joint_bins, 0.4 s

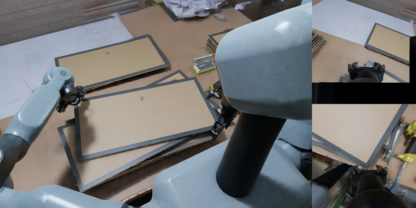R joints -84 -74 22 132 146 -28 -8, 258 -254 62, -9 7 -99, 33 -94 -9, 89. L joints 143 43 -106 -82 -151 29 -57, 655 258 100, 46 0 -89, 28 -95 15, 89. Camera -95 219 911, 56 -28 -78, -44 -90 0

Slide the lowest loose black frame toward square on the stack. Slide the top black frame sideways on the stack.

126 130 123 121 133 126 128 255 127 119 129 122 131 133 130 255
